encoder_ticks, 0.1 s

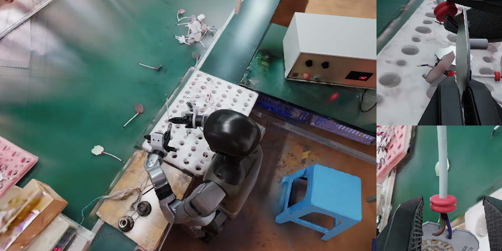R joints -8 -12 -7 -36 90 40 -35, 312 -82 159, 88 42 -21, 8 -58 -81, 29. L joints -30 23 -14 -12 -27 37 -45, 296 -34 141, 31 -94 -16, -93 -33 15, 2. Camera -50 303 983, 30 -42 -86, -81 -58 0
1954,1909,1969,1634,3077,2499,1649,29,1705,2312,1893,1910,1737,2464,1538,2

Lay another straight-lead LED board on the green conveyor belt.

2019,1852,1911,1568,3171,2523,1645,29,1701,2312,1895,1916,1736,2468,1538,0
